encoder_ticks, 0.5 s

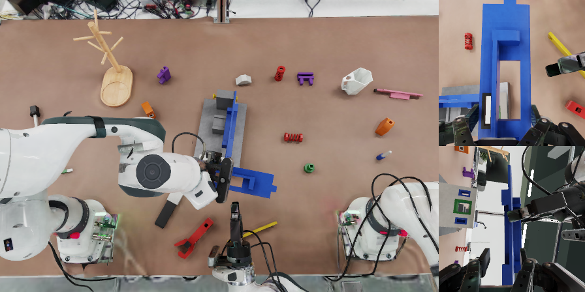R joints 1 -84 116 -115 -22 106 26, 16 -26 200, 96 7 27, -27 15 95, 46. L joints -75 -12 -4 -152 20 164 8, 109 25 225, 19 -39 -90, -94 19 -29, 75. Camera -86 22 1039, 34 0 -94, -1 -100 0
2056,1087,3371,739,1795,3254,2344,46,1199,1913,2006,320,2273,3913,2144,75

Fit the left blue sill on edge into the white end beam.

2060,1083,3365,738,1797,3255,2341,46,1198,1910,2007,315,2270,3909,2144,35
